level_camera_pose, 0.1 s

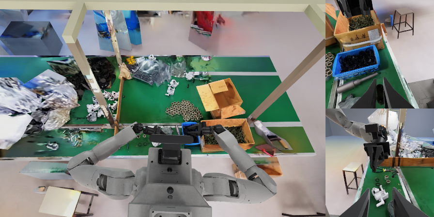R 215 1157 510, -100 1 -1, -1 0 100, 32. L 44 1199 485, 92 37 -11, -17 12 -98, 10. Camera 1422, 2 86 51, 100 -2 0
R554789378400501499499500600032 L511800371592537489483512402010

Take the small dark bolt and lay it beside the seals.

R553790377400500498498501600032 L505804369586548486477514404000
